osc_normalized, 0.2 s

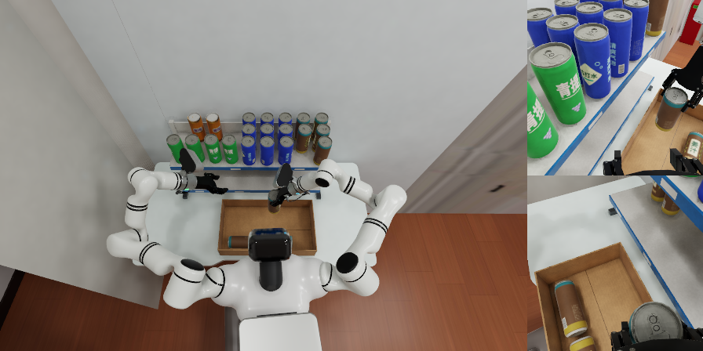R 369 -46 264, 19 45 -87, 92 -40 -1, 57. L 379 174 382, 33 -60 -73, -86 -51 3, 61. Camera -150 29 1319, 51 -2 -86, -5 -100 0

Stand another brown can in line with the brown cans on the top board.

[0.064, -0.067, 0.159, 0.004, -0.005, -0.036, 0.51, -0.049, 0.167, -0.062, 0.015, -0.013, 0.005, -1.00]
